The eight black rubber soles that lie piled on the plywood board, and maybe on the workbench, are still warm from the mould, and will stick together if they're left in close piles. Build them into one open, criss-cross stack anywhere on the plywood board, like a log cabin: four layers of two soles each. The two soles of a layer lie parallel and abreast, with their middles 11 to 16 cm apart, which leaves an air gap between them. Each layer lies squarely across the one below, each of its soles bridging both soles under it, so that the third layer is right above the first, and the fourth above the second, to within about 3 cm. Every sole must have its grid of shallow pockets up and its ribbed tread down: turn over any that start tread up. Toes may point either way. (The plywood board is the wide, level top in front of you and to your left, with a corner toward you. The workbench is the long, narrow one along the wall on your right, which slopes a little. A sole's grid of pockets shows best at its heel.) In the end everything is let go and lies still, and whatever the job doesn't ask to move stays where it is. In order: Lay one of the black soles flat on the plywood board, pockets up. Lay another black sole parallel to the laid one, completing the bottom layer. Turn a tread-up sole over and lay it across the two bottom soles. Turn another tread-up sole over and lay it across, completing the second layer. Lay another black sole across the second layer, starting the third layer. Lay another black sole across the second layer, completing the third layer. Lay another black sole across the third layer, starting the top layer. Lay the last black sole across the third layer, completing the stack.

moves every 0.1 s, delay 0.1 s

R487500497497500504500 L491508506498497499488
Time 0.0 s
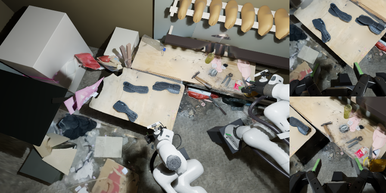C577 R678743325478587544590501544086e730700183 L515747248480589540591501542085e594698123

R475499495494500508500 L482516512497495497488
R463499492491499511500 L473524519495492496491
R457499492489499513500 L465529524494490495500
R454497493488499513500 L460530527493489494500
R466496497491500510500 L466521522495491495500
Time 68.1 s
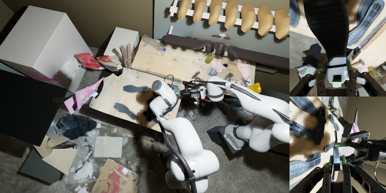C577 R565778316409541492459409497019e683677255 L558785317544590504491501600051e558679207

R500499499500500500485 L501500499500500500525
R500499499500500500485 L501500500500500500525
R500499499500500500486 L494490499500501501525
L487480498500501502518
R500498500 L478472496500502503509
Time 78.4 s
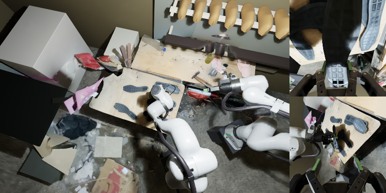C577 R611750316423563501561575526086e729677225 L547801305531595495547489588051e556680208

R533483495505501493500 L506504483506514504490
R533482495505501493500 L506506480506517504490
R533482494505500493500 L505509477508521505490
R526488496503500494500 L505512474508525506490
R517492497501501496500e499507481 L505513472509527506490
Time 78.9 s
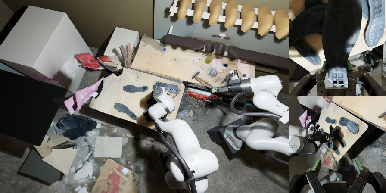C577 R623742315429570506568566532086e734682213 L546805301526596494564487576051e557679206

R508498498e496503490 L506513470509528506490
R504503499 L506513470509528506490
R502504501 L505513470509528506490
R502503501 L505513470509529506490
R501502502 L505512470509529506490
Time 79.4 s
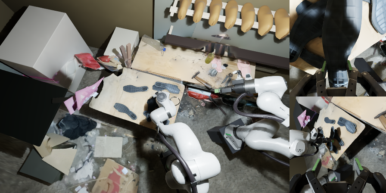C577 R626741314430571507569565532086e734684208 L546813293518598495587486547051e559678204

R501501502 L505512470509529506490
R500501502 L505512470509528507490
L505512470509528507490
R499499502 L505512470509529507490
R499498501 L505512470509529506490
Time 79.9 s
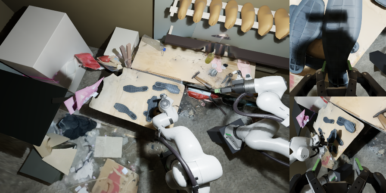C577 R626742314431572507570564531086e734684208 L546819286511599498598489517050e560677201

R499498501 L505513471509529506490
R499497501 L504514472509529506490
R499498501 L505519475507522505490
L505524478505516504490
L505526483504510503490
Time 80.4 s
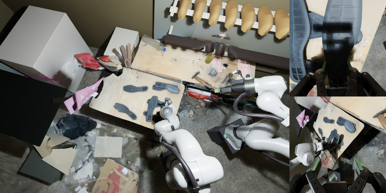C577 R626741314431572507570564532086e733684208 L545826279506600504599494486050e560677201

L505528489503506502490
L505524493502504501490
L505519495
L505511496
L505505498
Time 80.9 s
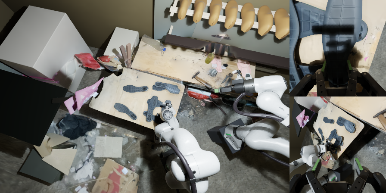C577 R626741314431572507570564532086e733684209 L545835276505600505598496480050e558679206

L505501499
L505499499
L505499499
L505499499
L504499498501501500519
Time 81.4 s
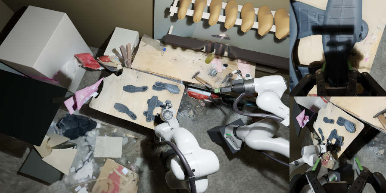C577 R626741314431572507570564532086e733684209 L546835277505600506598497479050e558679207

L502500496501500500519
L500487495500499500519
L499473494500499500513
L499466504500494500508
L500462511499489500500
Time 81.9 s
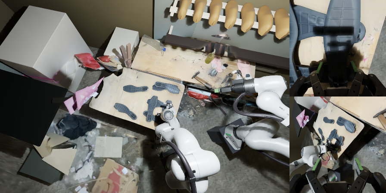C577 R626741314431572507570564532086e733684209 L546833277504600507598497479070e559679206

L502470521498481500500
L503480529497476499500
L504490534496473500500
L505497537495472500500
L504500539495471500500
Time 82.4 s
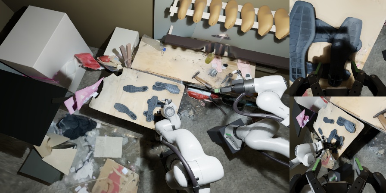C577 R626741314431572507570564532086e733684209 L547823287503599509600496505074e560677202

L502501540494471500500
L499499541494471500500
L498497541494471500500
L497493540495470501500
L497491539495470501500
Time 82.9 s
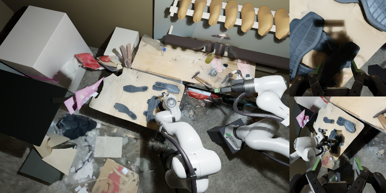C577 R626741314431572507570564532086e733684209 L549821301504600508592494539074e560680209

L497488537495470502500
L497486537494470502500
L496484536494470502500
L495483536494470502500
L494482535495470503500
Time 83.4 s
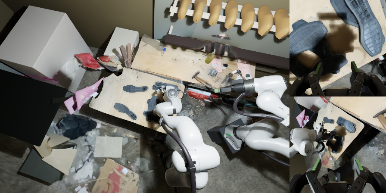C577 R626741314431572507570564532086e733684209 L551816313503600506574493567074e561682214

L494482535495470503500
L495483533495472503500
L494485530495475503500
L494488526495478503500
L493494518495484504500
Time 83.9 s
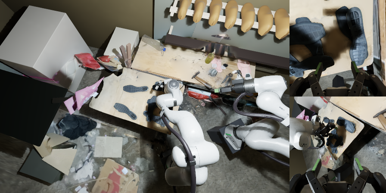C577 R626741314431572507570564532086e733684209 L552808324503600504549495587074e562685218

L493495515496487504500
L493496512496488504500
L493495511496489504500
Re496500497 L493495510496489503500
Re496500497 L493494510496490503500
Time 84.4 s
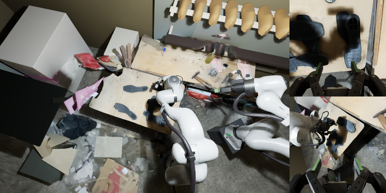C577 R626741314431572507570564532086e733684209 L552806329503600503537496593074e562687221

L494495510496490503500
L494495510497490503500
L495496508497492504500
L495498505497494503500
L495499502497495503500
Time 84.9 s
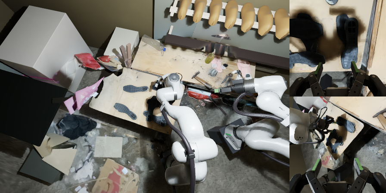C577 R626741314431572507570564531086e733684208 L552804332503600503529497596074e562688223

L494500501497496503500
L494500500497496503500
L494499500497497503500
L495499501498497503500
L496500501498499503500
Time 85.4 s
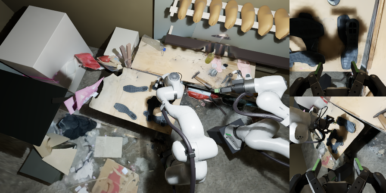C577 R626741314431572507570564531086e732684208 L551804332502600501527498596074e563688224

L497500501
L497501500
hold
hold
hold
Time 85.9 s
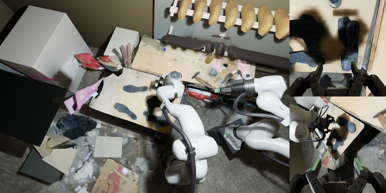C577 R626741314431572507570564532086e732684208 L550804333500600499526501597074e563689225

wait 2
L501508506501500499500
L501516513502500498500
L501528523503500497500
L501536532505500496500
L502538535505500496500
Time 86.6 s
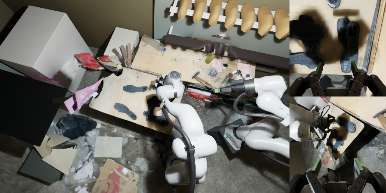C577 R626741314431572507570564532086e732684208 L550808335499600500526501597074e563691227

L503541537505500494500
L503540539506500494500
L504537538506500493500
L503537534506501493500
L504537530505501494500
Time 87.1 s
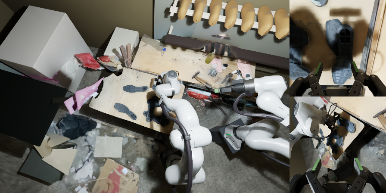C577 R626741314431572507570564532086e732684208 L550823345501600503525497597074e562702238

L504534524505501495500
L505530519504501495500
L505522514504501495500
L505515511503501495500
L504507510503501495500
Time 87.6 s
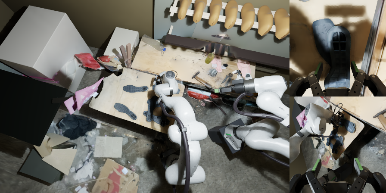C577 R626741314431572507570564532086e732684208 L550834349502600504525496597074e562709243

L504503509503501495500
L504500508504501495500
L504500506503501496500
L504500505503501496500
L504501505503501496500
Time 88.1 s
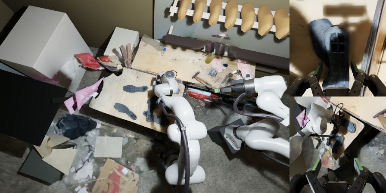C577 R626741314431572507570564532086e732684208 L550835350502600504525495597074e561711244

L503501504503501496460
L501501503502500497460
L500501501501500499460
L500501500500500500460
L500489498500500500460
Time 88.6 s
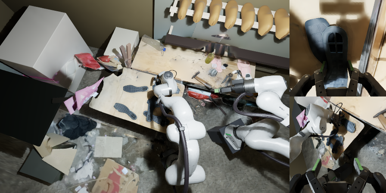C577 R626741314431572507570564532086e732684208 L551835352506600507525492597056e560711244

L499478496500500500460
L493465482500500501460
L488452468500499501490
L482446449500498501490
L479444435500497502490
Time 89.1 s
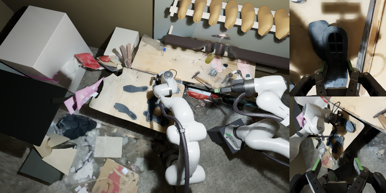C577 R626741314431572507570564532086e732684208 L549829351506599508525490596055e560707241

L483457443
L486462443
L487466445
L491475456
L493481467
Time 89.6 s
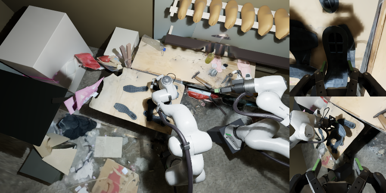C577 R626741314431572507570564532086e732684208 L543815334505599509523490597054e559692228

L496487478
L498492485
L498494489
L498494492
L498494495
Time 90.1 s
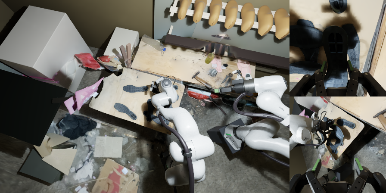C577 R626741314431572507570564532086e732684208 L542813330505600509523491597054e559689224

L499495498
L500498499
hold
hold
L500502501
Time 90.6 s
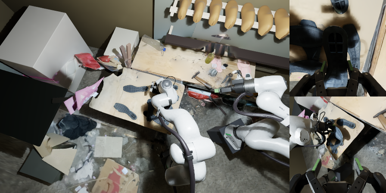C577 R626741314431572507570564532086e732684208 L542811329505599509523490597054e560687222

L499501502
L499501502
L499501502
L499501502
L499501502
L499501502
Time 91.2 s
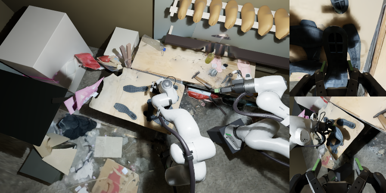C577 R626741314431572507570564532086e732684208 L542812328504600509523491597054e560687222

L496505492500498500490
L492509482501497500490
L488514469501496500490
L485516459502496500490
L486513456502496499490
L487512453503497498490
L488512452504497498490
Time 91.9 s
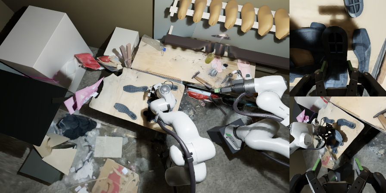C577 R626741314431572507570564532086e732684208 L537818319502600509519491598054e559686220

L491510459504498497490
L495514468503499497490
L498517477503499498490
L501518487502500498490
L503519493
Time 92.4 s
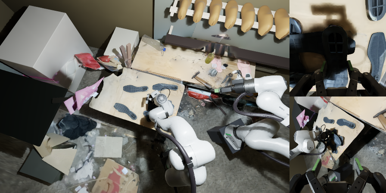C577 R626741314431572507570564532086e732684208 L532825308502599510517489598054e557684217

L503517498
L503515501502500498490
L502510501502500498490
L502506501502500498490
L502503501502500498490
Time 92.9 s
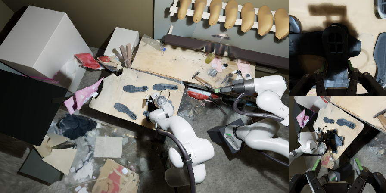C577 R626741314431572507570564532086e732684208 L533830306502599510517489598054e557686219

L502501502502500497490
L502501501502500497490
L502501501502500497490
L501501501502500498515
L500501500501500499515
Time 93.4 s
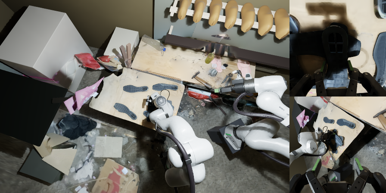C577 R626741314431572507570564532086e732684208 L533830306504599512516488598054e556686219

L499489498500500500515
L497476496500500500510
L483473495499503501500
L469473493498507501500
L458477490496509501500
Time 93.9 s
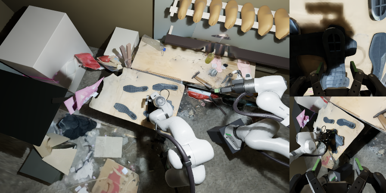C577 R626741314431572507570564532086e732684208 L531826307504599514517486597070e556685218

L451484490495510502500
L449490492495511502500
L449495494494512502500
L463498496495509502500
L461500497494510502500
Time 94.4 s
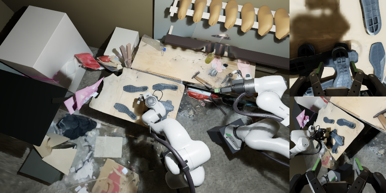C577 R626741314431572507570564532086e732684208 L514821305504599512528487595070e551684215

L459500498494511502500
L452499498494512503500
L460500498494509502500
L459496497494509502500
L458493497493510502500
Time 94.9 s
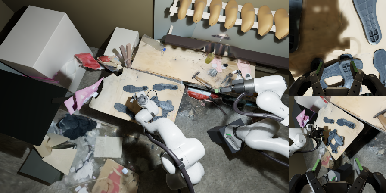C577 R626741314431572507570564532086e732684208 L501820305504599510539489591070e547686216

L453489497493511503500
L462491498494509503500
L461488497494509503500
L462486497494509502500
L461483496493510502500
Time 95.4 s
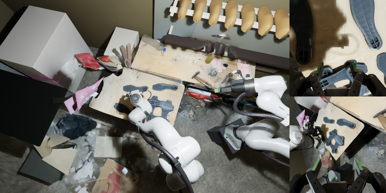C577 R626741314431572507570564532086e732684208 L487816305503600507550492586070e542688217

L464484496494509502500
L458480495493510503500
L453477495493512503500
L462482495493509503500
L473489496494505502500
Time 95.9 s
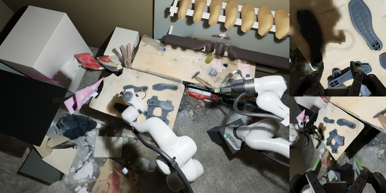C577 R626741314431572507570564532086e732684208 L475808304502600505559495580070e539689217

L486497496494503502500
L493502496494502501500
L495502495494501501500
L496501495494501501500
L496500496496500502500
